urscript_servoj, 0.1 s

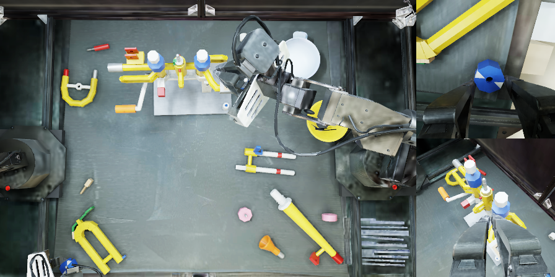R joints -18 -13 18 -22 30 32, 169 -36 309, 41 73 -54, 84 -53 -7, 0. L joints -73 4 39 10 46 -93, -279 362 27, 2 -13 -99, -98 -20 0, 36. Camera 1 -5 857, 8 -2 -100, 0 -100 2
servoj([-0.3088, -0.2352, 0.3216, -0.3821, 0.5193, 0.5557]) # right
rq_move(255) # right
servoj([-1.2751, 0.0770, 0.6844, 0.1831, 0.7978, -1.6211]) # left
rq_move(110) # left

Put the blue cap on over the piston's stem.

servoj([-1.2747, 0.0524, 0.6727, 0.1771, 0.8321, -1.6118]) # left
rq_move(255) # left
